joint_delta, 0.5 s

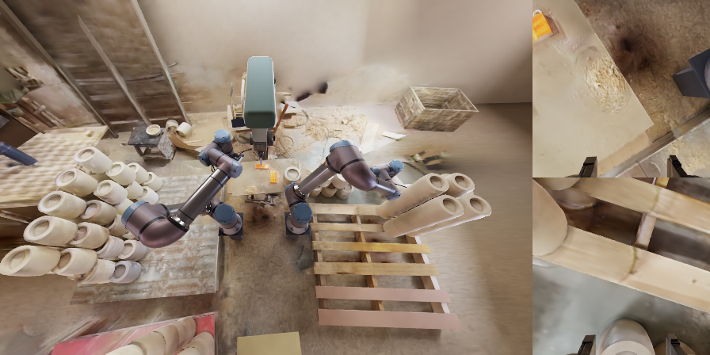R joints 11 -62 99 -127 -90 -93, 245 -807 367, 0 1 -100, -26 97 1, 61. L joints 55 -126 123 -86 -90 -96, 274 201 597, 0 0 -100, -88 48 0, 61. Camera -340 -8 1534, 51 -1 -86, -1 -100 0

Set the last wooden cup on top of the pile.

R649395572530500539499 L499500500499500500499
